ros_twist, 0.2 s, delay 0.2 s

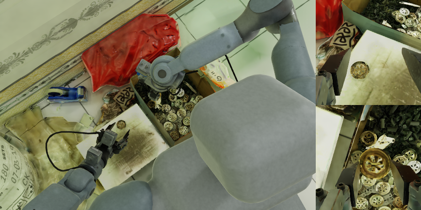R 360 -11 184, 7 7 -100, 54 -84 -2, 37. L 295 167 214, 47 -65 -59, -80 -59 1, 59. Camera 16 158 1479, 23 -12 -97, -46 -89 0

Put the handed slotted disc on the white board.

right_twist: {linear: {x: -0.007, y: 0.101, z: 0.005}, angular: {x: -0.04, y: 0.01, z: 0.04}}
right_gripper: {position: 0.027}
left_twist: {linear: {x: 0.053, y: -0.076, z: -0.037}, angular: {x: -0.01, y: 0.00, z: 0.01}}
left_gripper: {position: 0.060}
